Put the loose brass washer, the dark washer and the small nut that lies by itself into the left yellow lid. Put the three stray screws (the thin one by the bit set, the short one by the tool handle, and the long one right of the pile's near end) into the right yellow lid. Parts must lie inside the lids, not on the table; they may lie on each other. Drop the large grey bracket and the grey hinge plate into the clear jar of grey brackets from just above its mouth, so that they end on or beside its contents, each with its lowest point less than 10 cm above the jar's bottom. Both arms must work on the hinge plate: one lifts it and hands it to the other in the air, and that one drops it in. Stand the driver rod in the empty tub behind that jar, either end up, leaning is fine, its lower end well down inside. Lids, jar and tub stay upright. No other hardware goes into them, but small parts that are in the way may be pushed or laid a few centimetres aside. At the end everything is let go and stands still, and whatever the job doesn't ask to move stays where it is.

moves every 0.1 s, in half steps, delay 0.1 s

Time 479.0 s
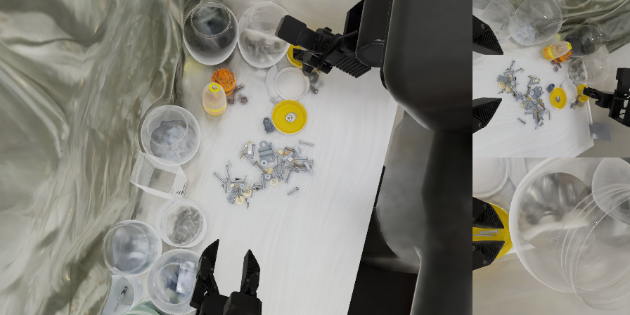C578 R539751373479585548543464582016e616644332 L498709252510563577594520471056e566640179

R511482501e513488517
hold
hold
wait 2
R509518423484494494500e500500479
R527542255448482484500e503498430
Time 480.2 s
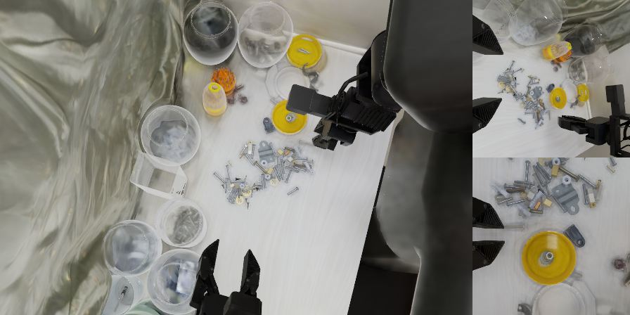C578 R547751313486599505528499596016e621639318 L498709252510563577594520471056e566640179

hold
hold
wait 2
R489516505
R480532510500498500500
R474540512500496500500e469530538
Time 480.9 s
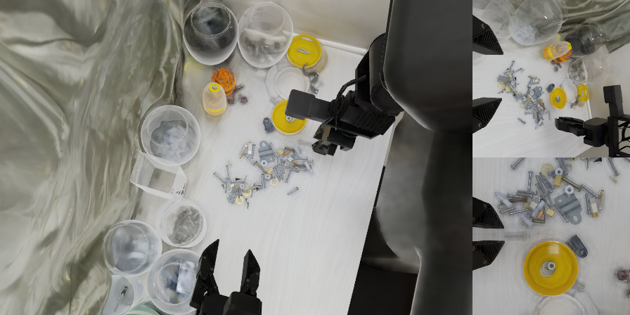C578 R546752312486599503527500596016e620640318 L498709252510563577594520471056e566640179

R474540512e468530549
R482532511502494501500
R491522505
R498514501
R500508500e492506531
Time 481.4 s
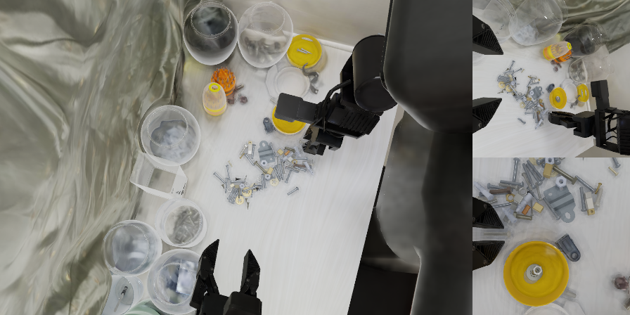C578 R542760314486599503525500597016e614645324 L498709252510563577594520471056e566640179

R498506501e492506538
R499506504
R499504502502500499484
R501504504502500499484
R501502504502500499491e496502509
